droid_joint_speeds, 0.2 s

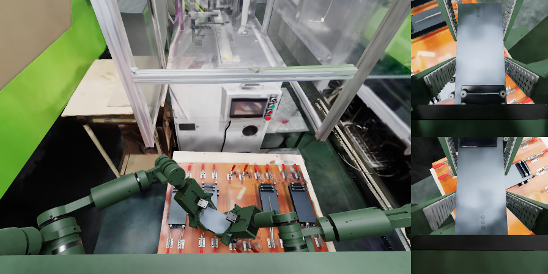R joints 138 -71 -16 99 25 -48 -140, 367 -65 153, 21 43 -88, 89 -45 0, 81. L joints -116 -102 150 -59 -44 68 66, 390 -19 151, -23 -45 -86, -89 45 0, 83. Torso joints 295. Base. Camera 113 4 984, 66 -1 -75, -1 -100 0

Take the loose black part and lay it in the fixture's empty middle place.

[0.00, 0.00, 0.00, 0.00, 0.00, 0.00, 0.00, 0.53, -0.03, 0.09, -0.01, -0.20, -0.04, 0.12, -0.05, 0.00, 0.000, 0.000, 0.000, 0.00]
